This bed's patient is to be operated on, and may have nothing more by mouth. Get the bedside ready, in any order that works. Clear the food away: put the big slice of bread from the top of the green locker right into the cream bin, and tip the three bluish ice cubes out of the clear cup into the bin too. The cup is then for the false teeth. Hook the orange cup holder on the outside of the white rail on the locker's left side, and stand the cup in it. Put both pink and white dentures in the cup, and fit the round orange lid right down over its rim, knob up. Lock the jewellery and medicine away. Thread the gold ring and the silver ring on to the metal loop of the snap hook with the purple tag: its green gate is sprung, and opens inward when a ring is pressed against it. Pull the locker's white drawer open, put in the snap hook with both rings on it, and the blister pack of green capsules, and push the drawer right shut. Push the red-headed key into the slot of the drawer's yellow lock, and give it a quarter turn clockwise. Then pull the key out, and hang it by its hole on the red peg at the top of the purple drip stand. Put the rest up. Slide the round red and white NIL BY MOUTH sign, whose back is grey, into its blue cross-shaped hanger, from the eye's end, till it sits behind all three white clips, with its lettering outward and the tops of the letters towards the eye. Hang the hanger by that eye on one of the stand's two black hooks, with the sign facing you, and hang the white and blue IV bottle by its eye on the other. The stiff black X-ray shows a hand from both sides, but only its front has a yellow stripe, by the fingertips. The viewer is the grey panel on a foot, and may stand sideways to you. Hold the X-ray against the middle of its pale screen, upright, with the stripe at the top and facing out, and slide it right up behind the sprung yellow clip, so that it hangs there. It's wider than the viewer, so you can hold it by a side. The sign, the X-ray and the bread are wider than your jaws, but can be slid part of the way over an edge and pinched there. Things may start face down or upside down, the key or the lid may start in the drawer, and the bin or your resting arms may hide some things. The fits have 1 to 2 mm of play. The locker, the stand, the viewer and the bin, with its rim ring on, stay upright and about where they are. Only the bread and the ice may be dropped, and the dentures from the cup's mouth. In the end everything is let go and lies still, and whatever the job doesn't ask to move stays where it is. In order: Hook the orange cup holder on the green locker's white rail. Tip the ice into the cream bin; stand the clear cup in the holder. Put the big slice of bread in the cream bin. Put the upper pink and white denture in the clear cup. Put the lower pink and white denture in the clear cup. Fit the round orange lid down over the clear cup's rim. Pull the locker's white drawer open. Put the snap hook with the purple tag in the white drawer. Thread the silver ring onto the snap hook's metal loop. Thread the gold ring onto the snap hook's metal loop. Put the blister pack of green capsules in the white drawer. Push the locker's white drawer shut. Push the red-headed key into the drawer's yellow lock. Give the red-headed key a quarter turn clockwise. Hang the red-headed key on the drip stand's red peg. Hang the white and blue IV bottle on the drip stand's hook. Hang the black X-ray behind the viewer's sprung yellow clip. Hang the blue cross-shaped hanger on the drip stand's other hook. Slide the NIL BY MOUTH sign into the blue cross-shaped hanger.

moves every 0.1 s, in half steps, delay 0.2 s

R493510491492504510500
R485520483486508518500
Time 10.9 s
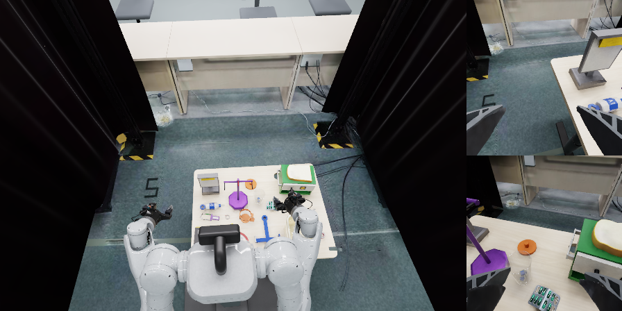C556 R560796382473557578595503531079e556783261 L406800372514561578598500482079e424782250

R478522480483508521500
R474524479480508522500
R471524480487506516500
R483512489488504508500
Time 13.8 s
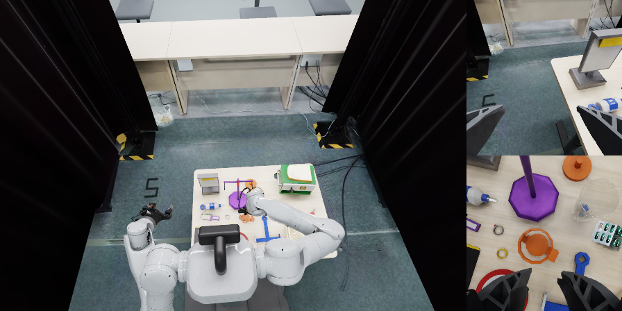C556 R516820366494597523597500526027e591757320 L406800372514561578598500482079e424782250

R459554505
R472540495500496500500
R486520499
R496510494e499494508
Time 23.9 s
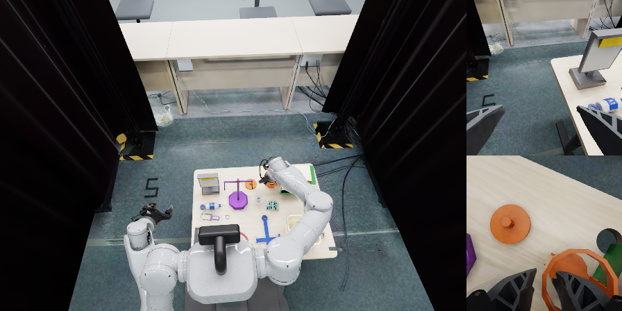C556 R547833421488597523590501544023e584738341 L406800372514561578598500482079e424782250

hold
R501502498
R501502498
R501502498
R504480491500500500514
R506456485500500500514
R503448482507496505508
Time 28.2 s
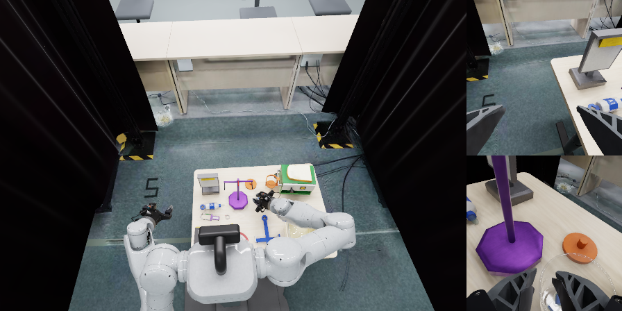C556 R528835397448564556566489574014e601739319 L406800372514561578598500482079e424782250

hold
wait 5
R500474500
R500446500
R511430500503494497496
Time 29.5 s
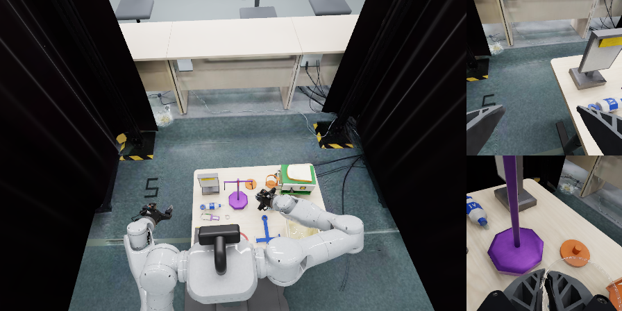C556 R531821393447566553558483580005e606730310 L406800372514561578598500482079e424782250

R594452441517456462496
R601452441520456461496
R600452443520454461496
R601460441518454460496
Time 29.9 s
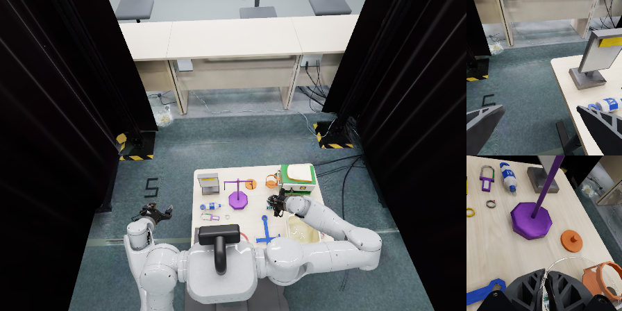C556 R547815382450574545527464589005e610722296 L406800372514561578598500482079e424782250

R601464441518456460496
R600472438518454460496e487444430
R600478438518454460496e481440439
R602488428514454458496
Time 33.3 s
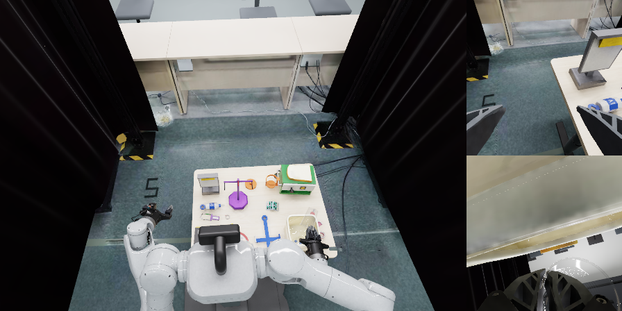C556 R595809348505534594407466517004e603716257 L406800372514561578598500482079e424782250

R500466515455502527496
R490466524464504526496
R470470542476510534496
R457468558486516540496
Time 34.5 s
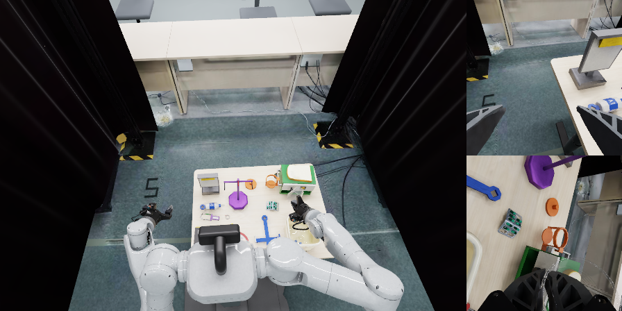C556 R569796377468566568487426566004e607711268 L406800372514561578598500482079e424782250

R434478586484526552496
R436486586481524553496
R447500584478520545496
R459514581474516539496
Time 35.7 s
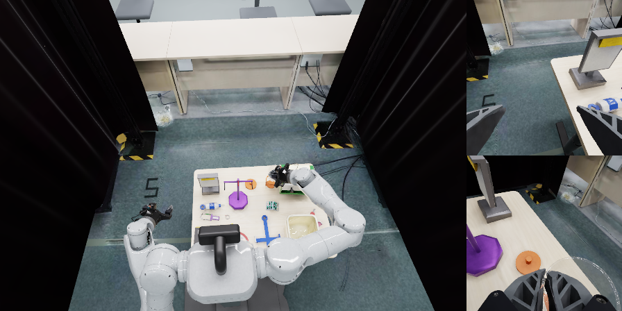C556 R548808419442566549554486583004e603729319 L406800372514561578598500482079e424782250

R501564496
R500552496
R501540498
R501534498
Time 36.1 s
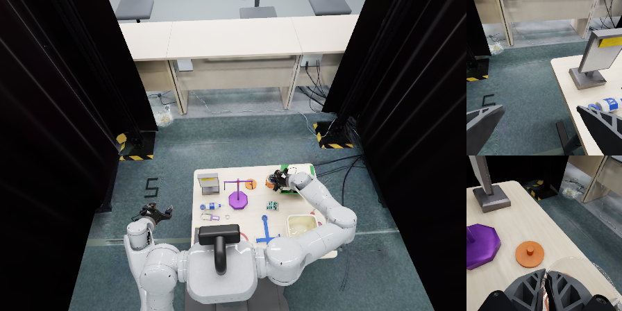C556 R548820419441565548554487583004e600734323 L406800372514561578598500482079e424782250

R503522499
R503512497
R503506497
R503504497
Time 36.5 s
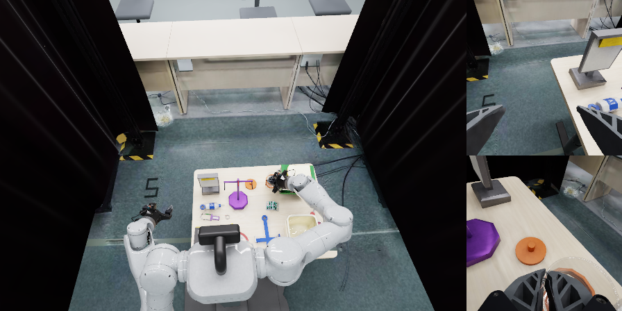C556 R548823419441565548554487583004e599736324 L406800372514561578598500482079e424782250

R503504497
R505504498
R504504500
R503504499
R504504500
R503504499
R503504499
R503504499
R503504499
R503504499499500497521
R503504499499500497521
R503502499500500500514
hold
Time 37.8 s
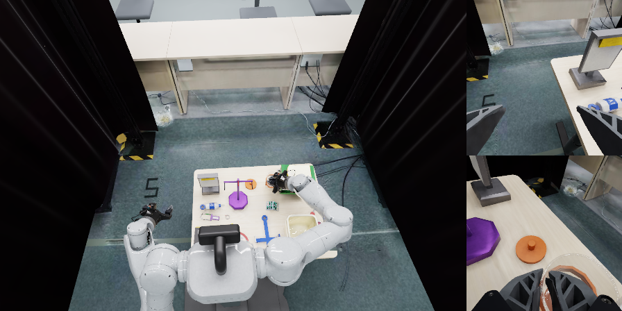C556 R548824419442566547554488583022e599736324 L406800372514561578598500482079e424782250

hold
hold
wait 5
R506474496500500500532
R510448491500500500532
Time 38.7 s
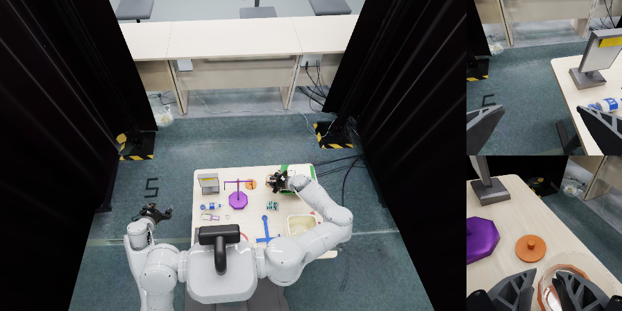C556 R548824419442566548554487583023e600735323 L406800372514561578598500482079e424782250

R525436501498510499519
R533440509496520499500
R557444520488538497500
R573444529482554497500
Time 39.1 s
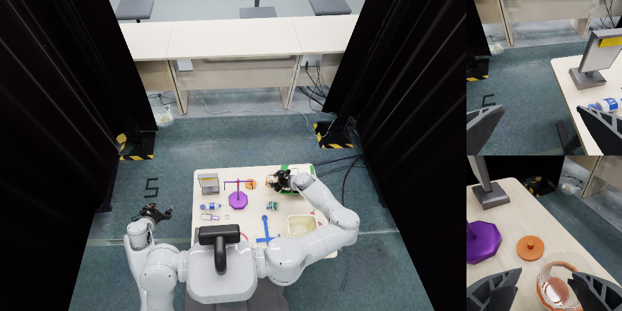C556 R553816417445568549558489581055e602732320 L406800372514561578598500482079e424782250

R583446535482560497500
R584454533480560496500
R586468534480562496500
R585476536480562496500e489514522
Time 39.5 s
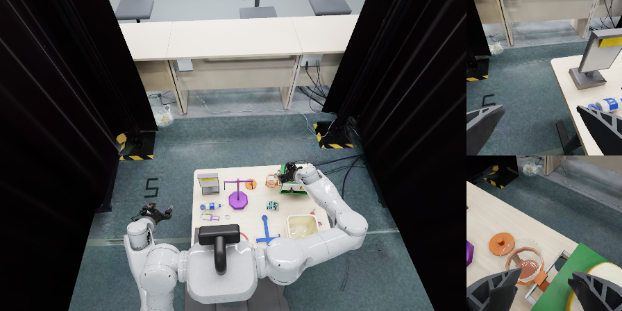C556 R569808422468577555585498552056e605728316 L406800372514561578598500482079e424782250

R574488531480554496500e483520532
R564498528483550500500
R546502520487536499500
R528500515492522499500
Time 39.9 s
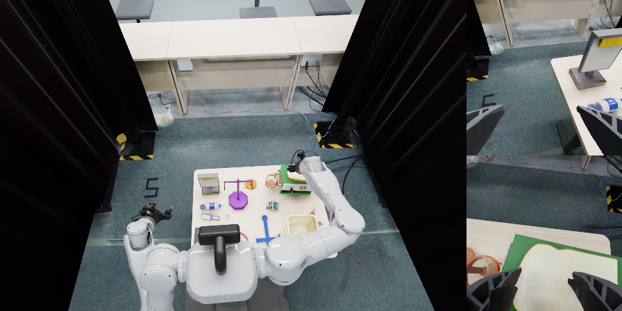C556 R589804428497587550600500505056e602729320 L406800372514561578598500482079e424782250

R512498509496510499500
R500494506
R497496503
R494496504
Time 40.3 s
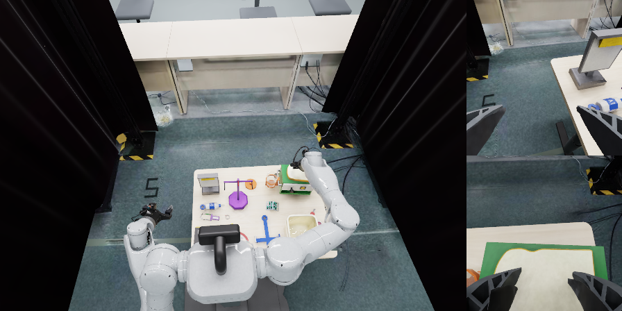C556 R593805430503589546600499495056e600731324 L406800372514561578598500482079e424782250

R494496504
R495496502
R497496503
R497496503
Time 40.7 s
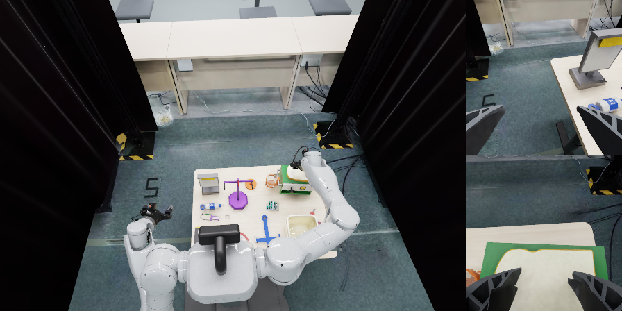C556 R593805430503589546600500495056e600731324 L406800372514561578598500482079e424782250

R497496503
R497496503
R497496503
R497496503
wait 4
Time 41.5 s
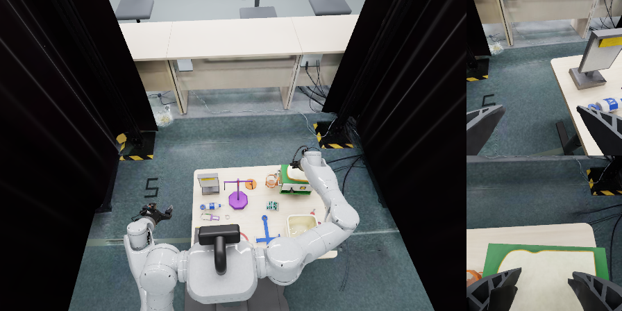C556 R592804430502588547600500495056e599731326 L406800372514561578598500482079e424782250

R502506527
R502512555500498500500
R499524562
R501534556500498500500
R502548533
R502556512
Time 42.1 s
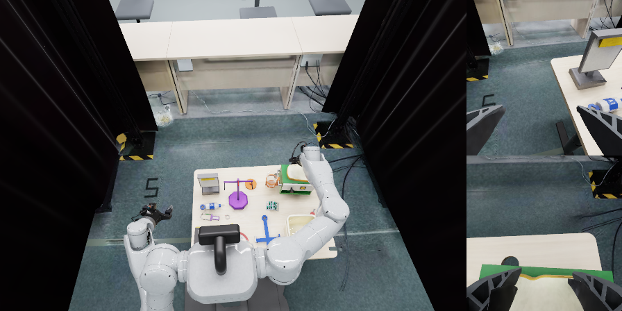C556 R593809442501588547600500498056e593733334 L406800372514561578598500482079e424782250

R503542475
R502522451
R502506445500502500500
R501504442
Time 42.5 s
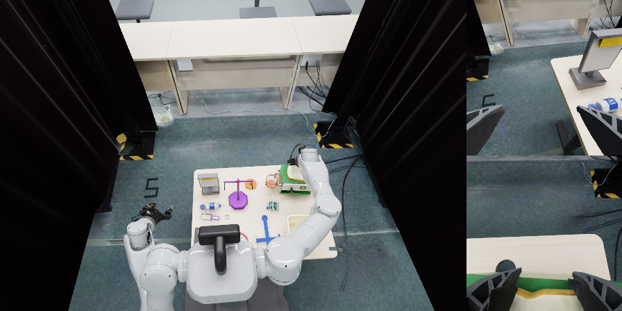C556 R593815439502588547600499497056e591735335 L406800372514561578598500482079e424782250

R497504447499502502500
R501504453
R500504472
R503504488
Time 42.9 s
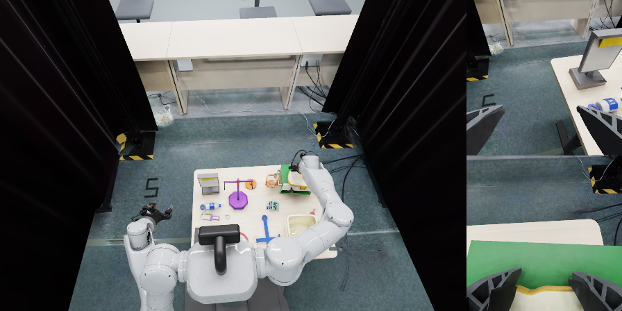C556 R592815431502588547600500495056e598735327 L406800372514561578598500482079e424782250

hold
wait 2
R501478503
R502454507
R501448498504494491500
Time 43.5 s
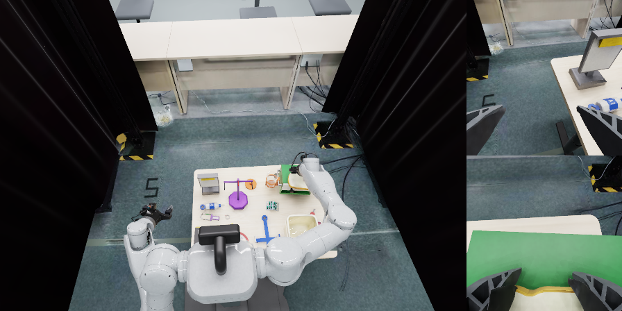C556 R593815428502589546600500495056e600733324 L406800372514561578598500482079e424782250

R500458483506486481500
R498476456507472466500
R499484437509464454500
R494490422508460452500
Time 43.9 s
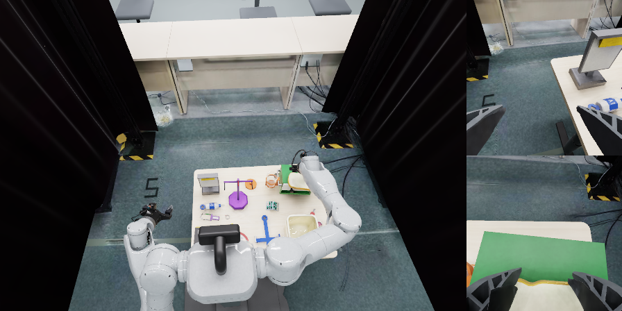C556 R593806425510586551599485506056e603730318 L406800372514561578598500482079e424782250

R492494417507458449500
R494494418507456449500
R492496417507456449500
R494502422507458449500
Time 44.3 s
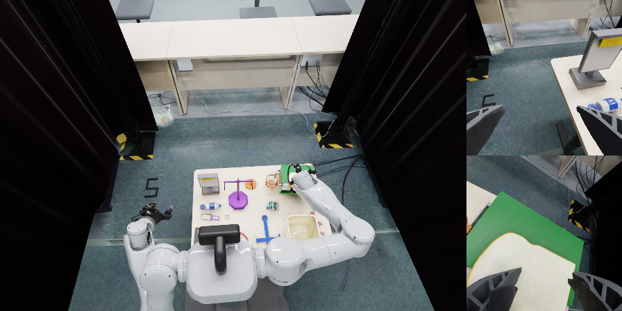C556 R593802411524574563579448531056e608725305 L406800372514561578598500482079e424782250

R493508426505458448500
R493522446505464455500
R494536461504468458500
R496550488503472465500
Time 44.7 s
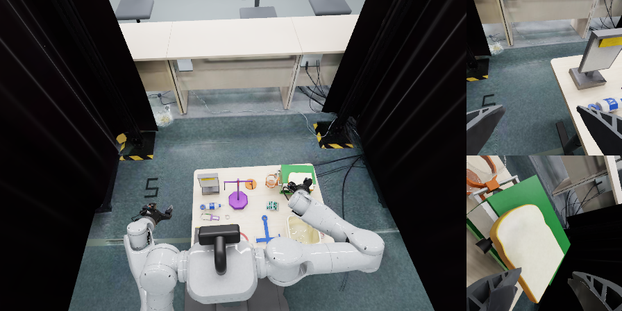C556 R592801399529558576542421545056e610722297 L406800372514561578598500482079e424782250

R496564509502476473500
R504556527500486483500
R510548534499494491500
R511532539
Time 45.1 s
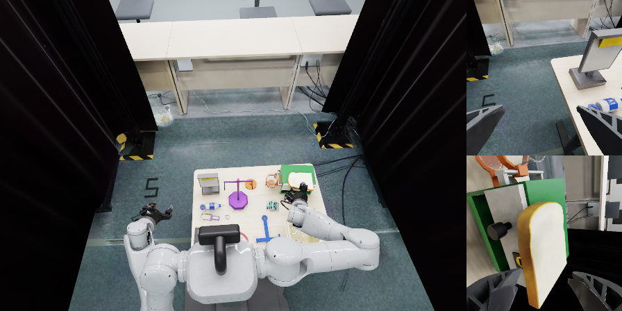C556 R592811400527550582517414547056e609726300 L406800372514561578598500482079e424782250

R511528532
R505514519
R500504506
hold
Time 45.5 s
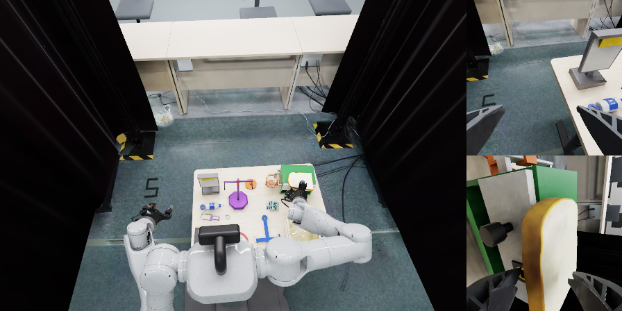C556 R594816406527550582515413547056e608730305 L406800372514561578598500482079e424782250

hold
R499500502500500500460
R499500502500500500460
R499500502500500500460
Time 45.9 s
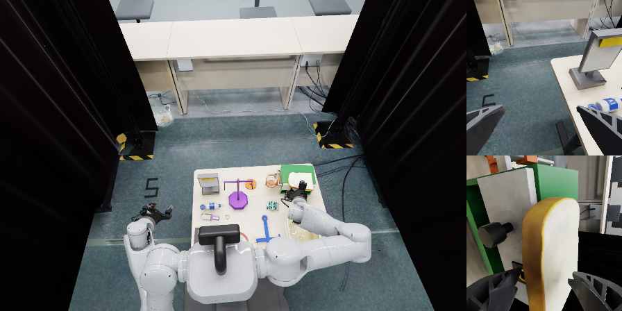C556 R594816406527550582515413547042e608730306 L406800372514561578598500482079e424782250

R500500500500500500472
R500502500498500499474
R500502500498500499474
R498502499499500502475
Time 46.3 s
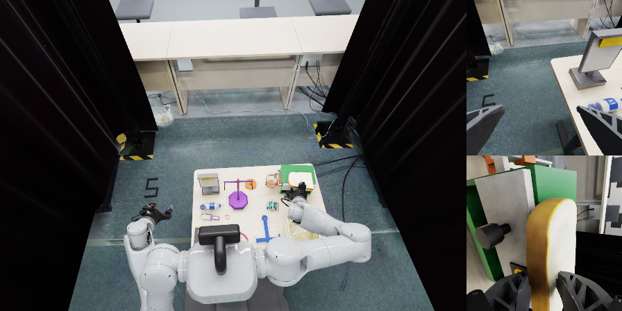C556 R594816407527549583515413547026e608730306 L406800372514561578598500482079e424782250

hold
hold
hold
hold
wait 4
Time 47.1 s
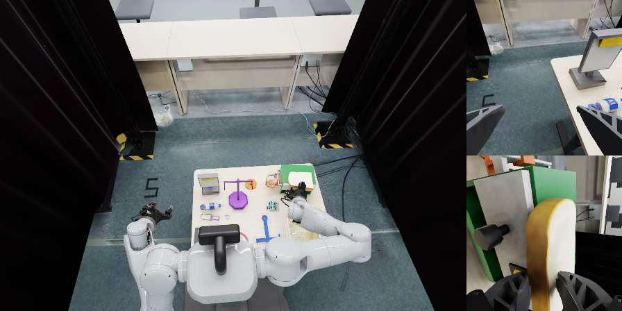C556 R594816407527550583515413547026e608729305 L406800372514561578598500482079e424782250

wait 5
R501476498
R501448498
R500424504501502496490
R499416508505502493477
R483434515508502484479
R474456518512504475482
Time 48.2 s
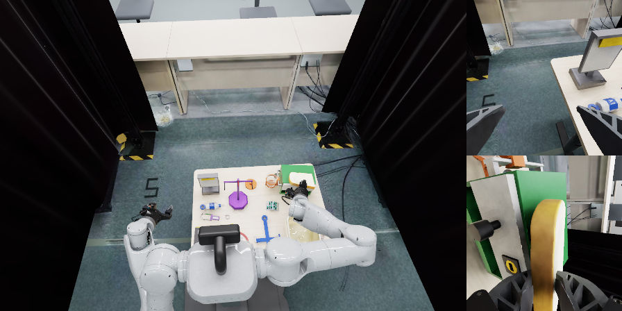C556 R594807405528552581515415550020e609727302 L406800372514561578598500482079e424782250

R451474526519486469483
R448484527523468464483
R458490518520460456490
R463488513517456453490
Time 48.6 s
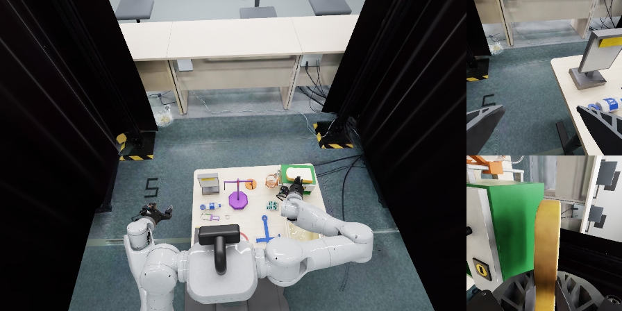C556 R588799409532537587496409541017e608728305 L406800372514561578598500482079e424782250

R470488512517452457490
R476484512520450461490
R485482505524450462490
R484482502525448465490
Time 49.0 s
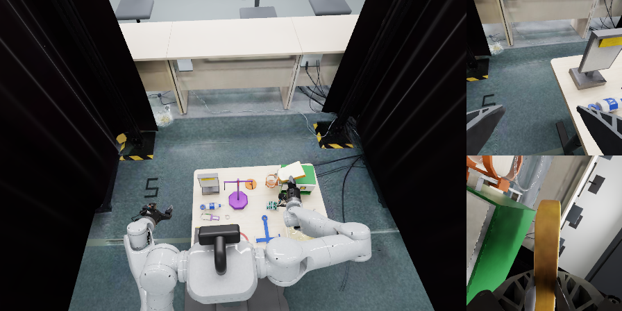C556 R578798412504517598452414517017e608730306 L406800372514561578598500482079e424782250

R489484496526448467490
R489484489526446472490
R491492484520442471490e499512497
R492498482514442471490e497512501
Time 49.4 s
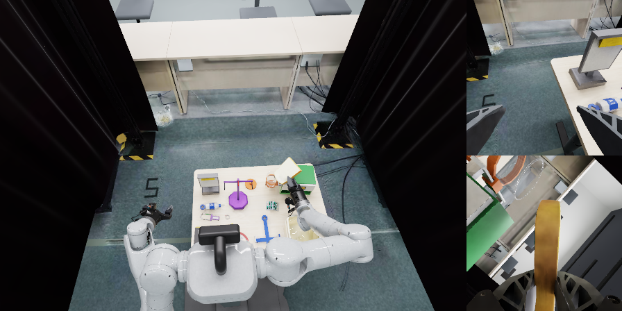C556 R574794410466502594435427478017e608730305 L406800372514561578598500482079e424782250

R498510473505444470490
R494520467500442468490
R494518465492444467490
R494520461481448467490
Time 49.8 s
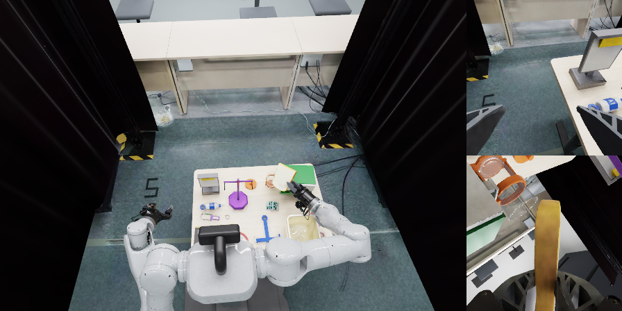C556 R571798403430511570438442447017e608731306 L406800372514561578598500482079e424782250

R495504468471454469490
R494492476465458469490
R495474485461464467490
R493466491460470465490
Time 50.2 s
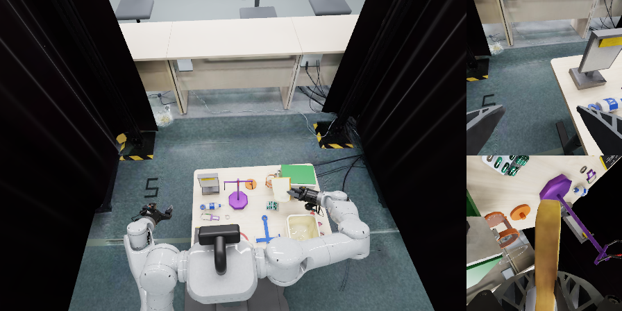C556 R570804393417543535445442441017e607728309 L406800372514561578598500482079e424782250

R489450489461474463490
R487442480462478461490
R491446473468484461490
R494456465472488463490
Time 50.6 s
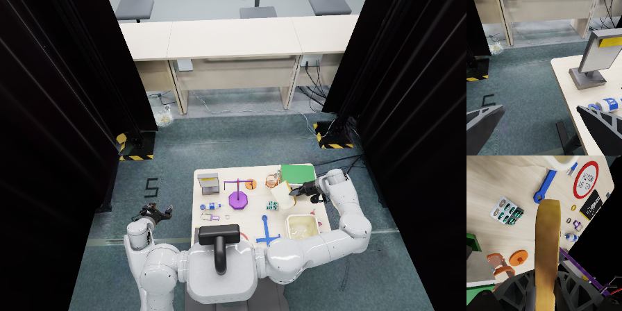C556 R570799387431572500437440451017e606724313 L406800372514561578598500482079e424782250

R500468463481490471490
R500476468493492480490
R506484468496494483490
R508484473497494486490
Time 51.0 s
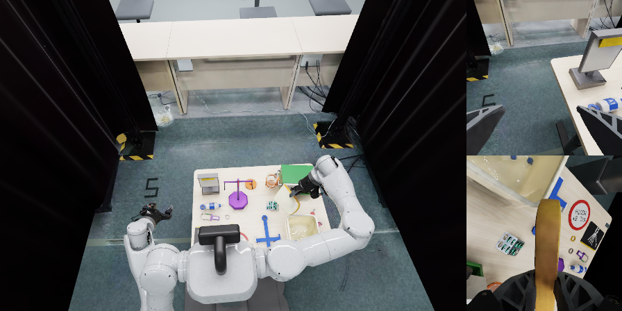C556 R570794378449584483427447456017e606718313 L406800372514561578598500482079e424782250

R510480476499494487490
R510484474499494487490
R514482469502492490490
R518482466505490493490
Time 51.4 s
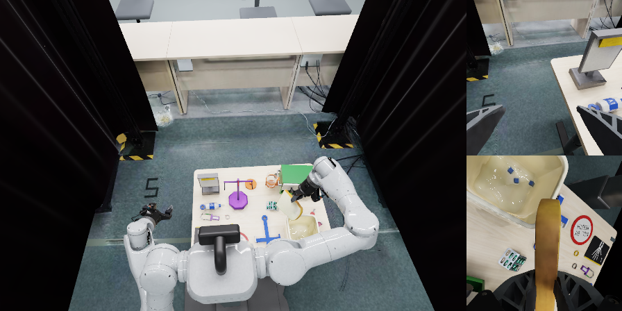C556 R572793371458588478424453456016e607710310 L406800372514561578598500482079e424782250

R515482463506490496490
R514484460508490497490
R515486467511490500490
R514486475513492505490e498458462
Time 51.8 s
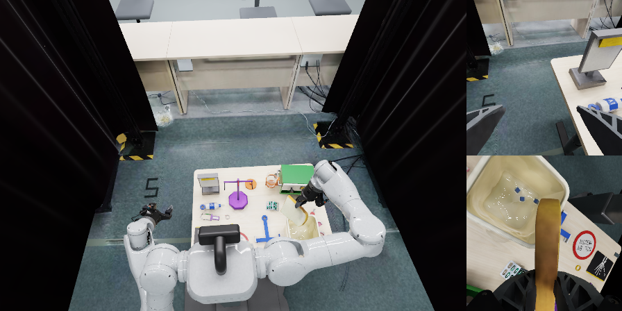C556 R576792362465591477425458449016e608706303 L406800372514561578598500482079e424782250

R518488477513492505490e487430473
R530492469511492500490
R525496465512490503490
R525496465513492505490
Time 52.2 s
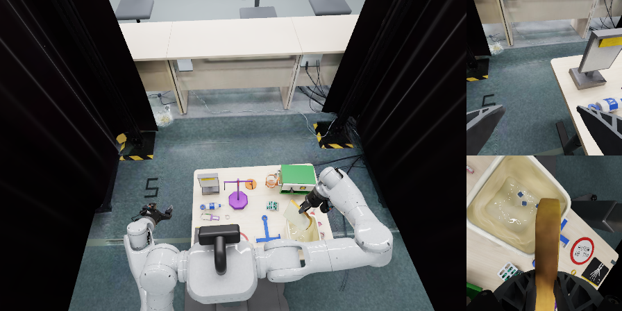C556 R579791356463591483429460442016e607698295 L406800372514561578598500482079e424782250

R524498460515494506490e480446469
R525502458517496505490e477444465
R520528465512498503490
R511554477507498503490
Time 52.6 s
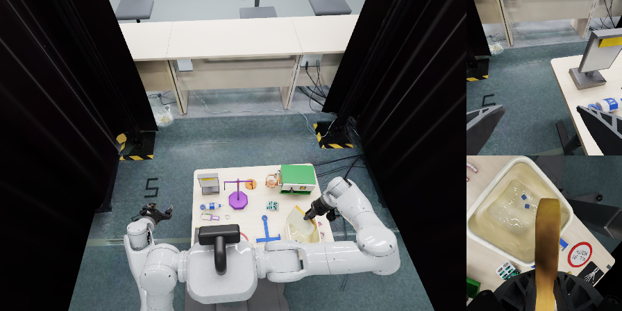C556 R584791349459591492434464434016e605691290 L406800372514561578598500482079e424782250

R500582489
R498598495e518546542
R495604496e516552547
R499600491
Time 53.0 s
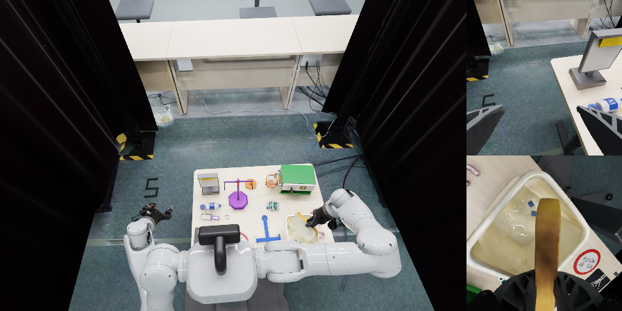C556 R585807347458591496434467432016e606695290 L406800372514561578598500482079e424782250

R498574495
R496550499
R499522504
R497506501
